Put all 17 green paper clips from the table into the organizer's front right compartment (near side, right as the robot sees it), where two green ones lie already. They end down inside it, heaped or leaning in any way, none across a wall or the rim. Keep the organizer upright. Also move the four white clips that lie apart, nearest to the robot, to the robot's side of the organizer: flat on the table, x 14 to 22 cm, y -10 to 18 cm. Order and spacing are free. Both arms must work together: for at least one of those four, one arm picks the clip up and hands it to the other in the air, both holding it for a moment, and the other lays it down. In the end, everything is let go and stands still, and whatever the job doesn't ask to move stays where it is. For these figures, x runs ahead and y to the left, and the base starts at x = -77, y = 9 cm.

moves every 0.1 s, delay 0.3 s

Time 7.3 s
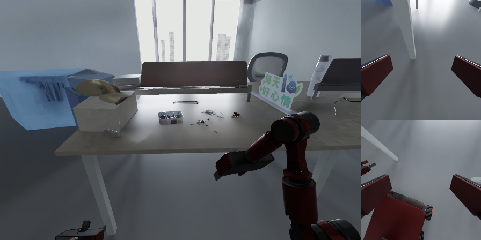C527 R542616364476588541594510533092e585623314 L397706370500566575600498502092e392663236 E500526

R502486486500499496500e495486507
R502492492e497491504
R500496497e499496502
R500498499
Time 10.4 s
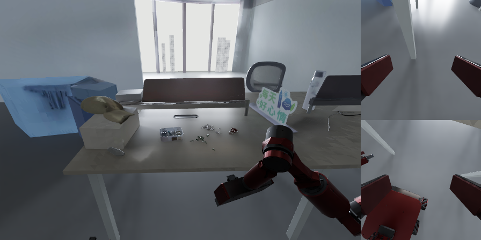C526 R538632360484590540594501534092e614610328 L392734379500566575600498501092e394661248 E500526

R501506499e510487497 L501506499
R500506500e509487497 L501506499
R500505500e508487497 L501504500
R500505499e508488497 L501505500
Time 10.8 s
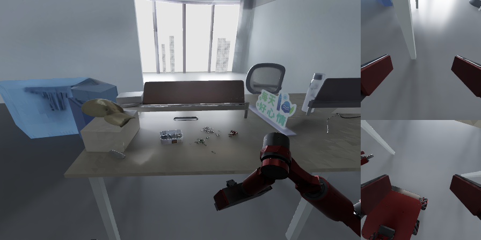C527 R543639356484590540594501534092e621611323 L397740374500567575600498501092e400662246 E500526

R500505499e507489498 L501505500
R500505500e507490498 L501505499
R500506500e507488497 L501506499
R500503500e506488498 L501503500
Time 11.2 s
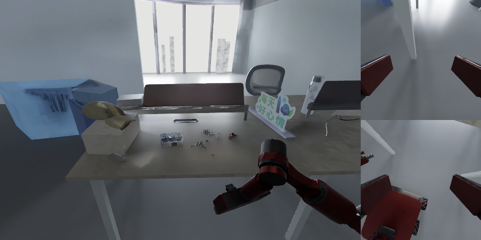C526 R542642358484590540594501534092e623609324 L396743376500567575600498501092e402659251 E500526

R500504500e505490498 L501503499
R500505500e506489498 L501505499e509486511
R501503500e505490498 L501503500
R500504500e505490498 L501504500
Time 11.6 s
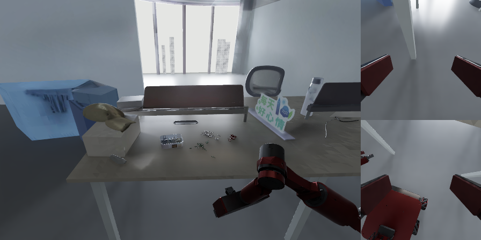C528 R545650350484590539593501536092e629613316 L399751367499567575600498502092e408662243 E500526

R500503500e504490499 L501502500
R500504499e504490498 L501504499e507486513
R501502500e504490499 L501502500
R500503500e503492499 L501503500
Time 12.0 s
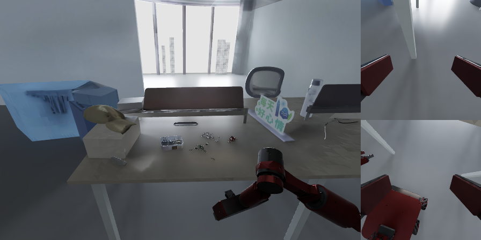C527 R542653357484591539594501535092e626614322 L396755375500567575600498501092e406663254 E500526

R500504500e503492499 L501504499
R500502500e503492499 L502502500
R500503499e503492499 L501504499e507487514
Re502492499
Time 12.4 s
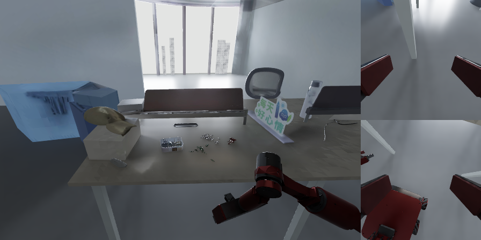C526 R540652357484591539594501535092e626610322 L393754376500567575600498501092e406657259 E500526

R500503500e502493499 L502501500
R500503500e502492499 L501503499e506487515
Re501493499 L502502500
R500503500e502493499 L503503500
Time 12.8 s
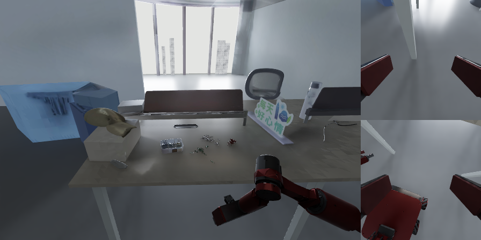C527 R539658354484591539593501536092e626613319 L392759372499567575600499502092e407660257 E500526

R500502500e501493499 L503501501
R500502500e501493499 L502503498
Re501493500 L504500500e500490511
R500503500e501493499 L503502500
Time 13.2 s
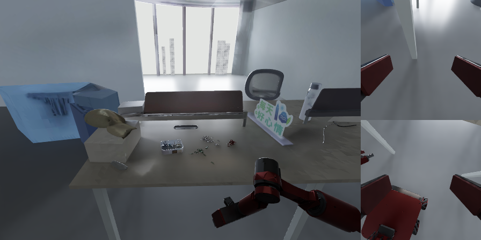C526 R542657355484591540594501534092e629610318 L395759375500567575600500500092e410655265 E500526

Re501494500 L501502499
Re501494499 Le499488516
Re501492499 Le498485518
Re501494500 L500498501
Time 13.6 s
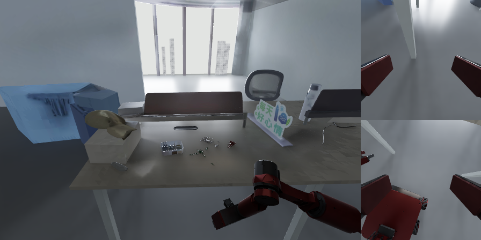C527 R543666352484591539594501535092e631617316 L397767371500566575600498502092e413661263 E500526

Re501495500 L501501500
Re501493500 L501503499e495486518
Re501494500
Re501493500 L502500501e492488514
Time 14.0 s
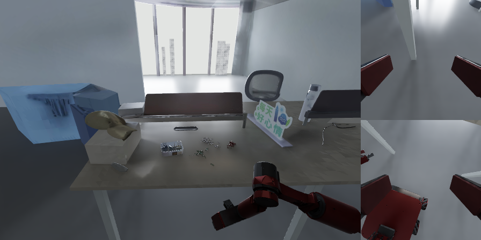C527 R543668352484591539594501535092e632617316 L398769371500566575600498501092e413659267 E500526

Re500494500 L502500500e492489512
L503500501e492491510
hold
L502502499
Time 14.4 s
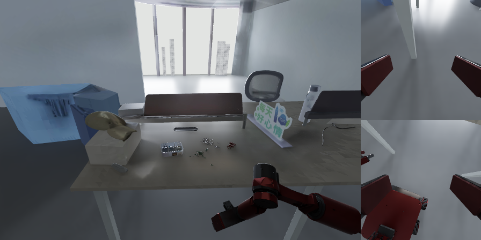C526 R542663355484591539594501535092e631611319 L397765374501567574600499500092e412651275 E500526

L502502499500503502500
hold
hold
hold
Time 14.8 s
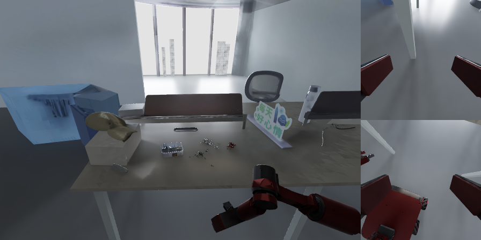C526 R542664355484591539594501535092e631611319 L397765375501566575600497502092e410651277 E500526

hold
hold
L500499501e501500499
L500498503499498499500e502499500
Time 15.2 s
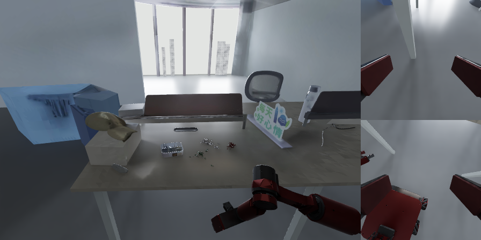C526 R542664355484591539594501535092e631611319 L397766375501566575600498501092e410651277 E500526

L500497505498497497500e503499501
L501495508497496495500e502499501
L501493511497494495500e503499502
L502491514497493493500e503498503
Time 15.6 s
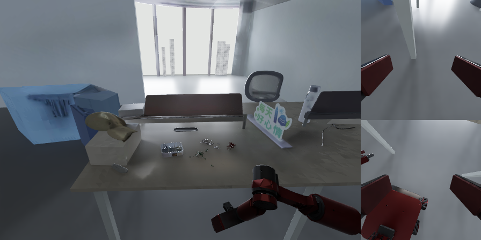C526 R542664355484591539594501535092e631611319 L396765375500568574600496504092e410651277 E500526

L505489516496491491500e503498503
L506486517495491491500e505498503
L511483519495489488500e504498502
L515481519495488488500e506497504
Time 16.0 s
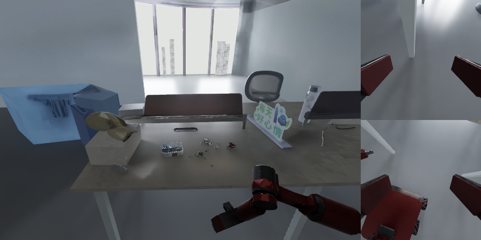C526 R542664355484591539594501535092e631611319 L397763380500571571598487514092e411651278 E500526

L518477519494488488500e507497504
L523472519494487486500e507497504
L528469518494486484500e508497504
L534466516493486484500e508496505
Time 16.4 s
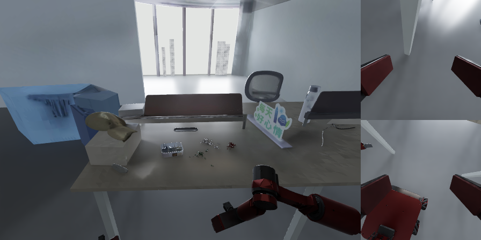C526 R542664355484591539594501535092e631611319 L401755388500576565590472533092e414650280 E500526

L539462513492486484500e508496505
L543459509492487484500e509496504
L547456505492487483500e509496504
L551453500491487483500e510496505
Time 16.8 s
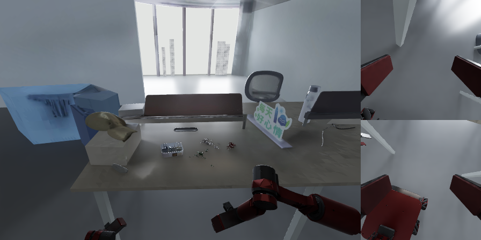C526 R542664355484591539594501535092e631611319 L413741395505582557571457555092e417648282 E500526

L554451494489488484500e510495505
L556449488489489485500e510495506
L555448483489490485500e510495505
L554449477487491486500e510494505
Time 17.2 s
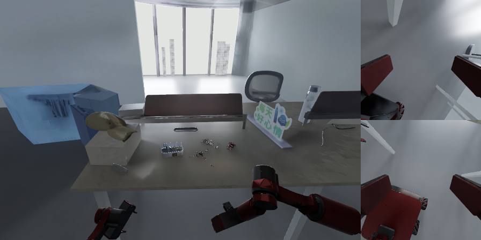C526 R542664355484591539594501535092e631611319 L436720396517587546542452577092e421647284 E500526

L551448472487492488500e510494506
L548448467488494490500e510495504
L544451462487495492500e510495504
L538453460488495493500e510494504
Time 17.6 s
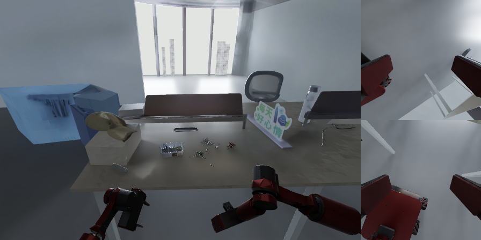C526 R542664355484591539594501535092e631611319 L458697387529590533518462591092e426645286 E500526

L533456459489496495500e509495503
L528460457489498497500e508495504
L522462458490498498500e508495503
L516466460491499499500e508495502
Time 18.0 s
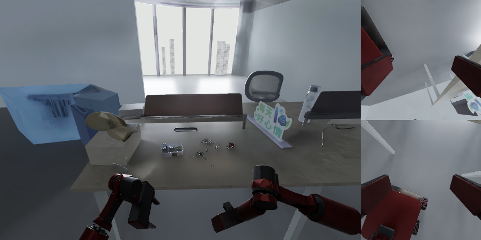C526 R542664355484591539594501535092e631611319 L472679373535591520506476597092e429643288 E500526

L512471463492500500500e507495502
L509475466494499501500e506496502
L506478470495500501500e506497501
L504483475495500501500e505497501
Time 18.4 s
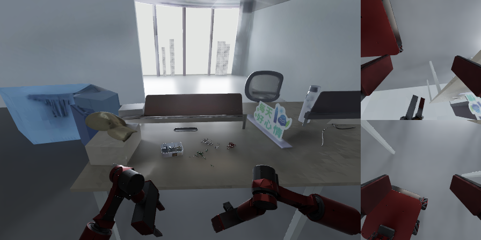C526 R542664355484591539594501535092e631611319 L481663354536593507501493600092e433641289 E500526

L502487480497500501500e504497501
L502490485498501501500e503498500
L502494491e501498501
L501497496e500499500
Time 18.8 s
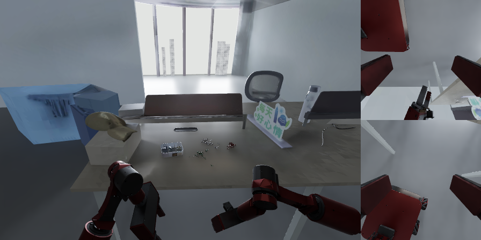C526 R542664355484591539594501535092e631611319 L482655344534594502498499600092e435640290 E500526

L501499497
L502499498
L502499498
L502499498
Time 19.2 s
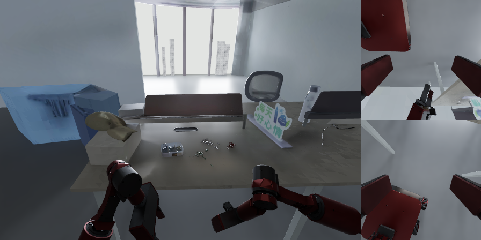C526 R542664355484591539594501535092e631611319 L482654342534594500499500600092e435639290 E500526

L502499498
L501499499
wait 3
B505500500
B510501500
B514502500
B518502500
B519503500
B519503500
B519503500
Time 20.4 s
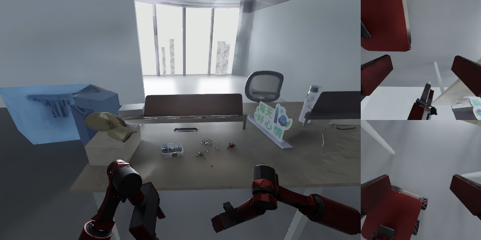C526 R541666357484591540594501534092e629613320 L481655343534594500499500600092e434641292 E500526

B519503500
B519503500
B519503500
B519503500
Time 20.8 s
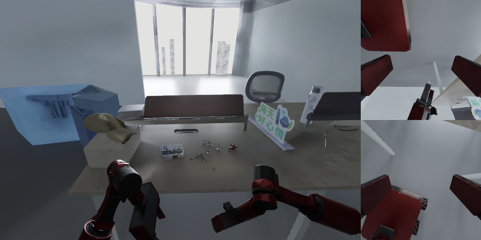C527 R541668354484591539594501534092e630615318 L481658340534594500499500600092e434643290 E500526

B518503500
B518503500
B518503500
B519503500
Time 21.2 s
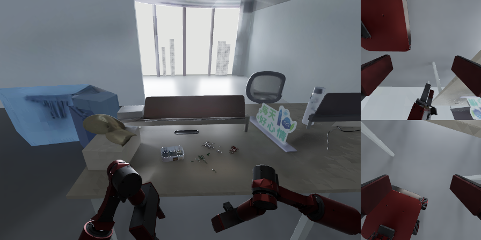C526 R540664357484591539594501535092e629610321 L480653342534594500498500600092e434638291 E500526

B519503500
B519503500
B519503500
B519503500
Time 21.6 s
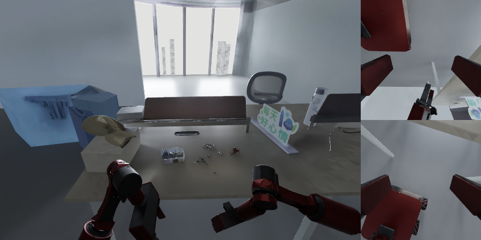C527 R539669356484591539594501535092e628616320 L479658342534594500499500600092e432644291 E500526

B519503500
B519503500
B519503500
B519503500
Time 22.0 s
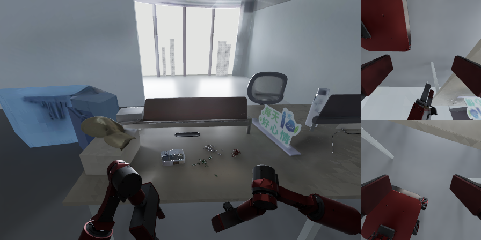C526 R541665357484591539594501535092e629612321 L481654343534594500499500600092e434640292 E500526

B519503500
B519503500
B519503500
B518503500
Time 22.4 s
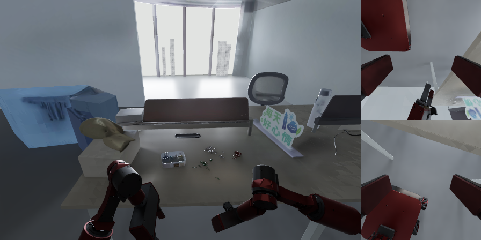C526 R539663357484591539594501535092e628610321 L479652343534594500499500600092e432638292 E500526

B518503500
B518503500
B519503500
B519503500
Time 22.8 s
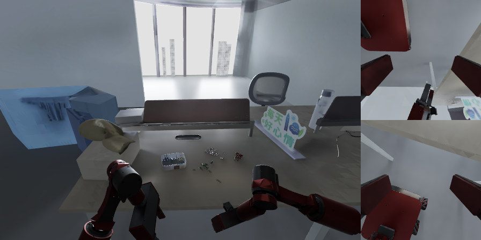C526 R544663358484591539593501536092e633609323 L484652344534594501498500600092e438638292 E500526

B519503500
B519503500
B519503500
B519503500
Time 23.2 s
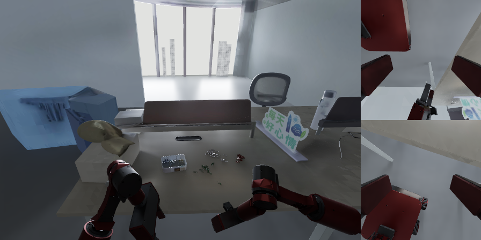C526 R541665356484591539594501535092e630612320 L481654342534594500499500600092e434640291 E500526

B519503500
B519503500
B519503500
B519503500
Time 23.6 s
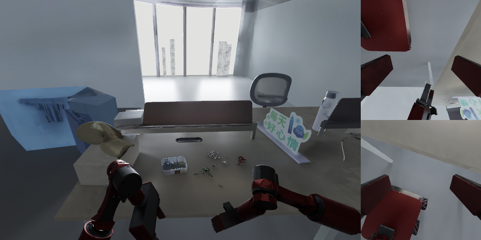C528 R542669354484591539594501534092e630616318 L482658340534594500499500600092e435644290 E500526

B519503500
B519503500
B519503500
B518503500
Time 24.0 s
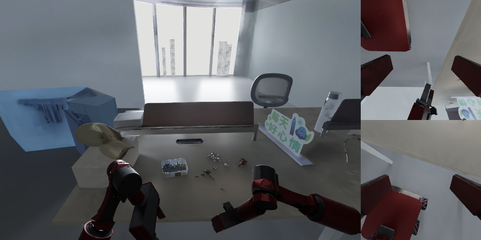C526 R540666357484591539594501535092e629612321 L480655343534594500499500600092e434640292 E500526

B518503500
B518503500
B519503500
B519503500
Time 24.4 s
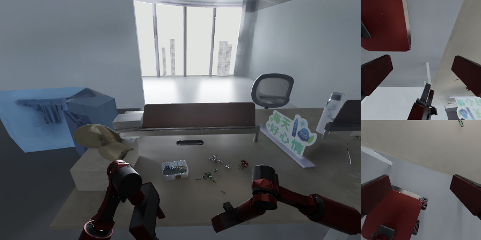C527 R542665357484591539594501535092e630612321 L481654342534594501498500600092e435640291 E500526

B519503500
B519503500
B519503500
B519503500
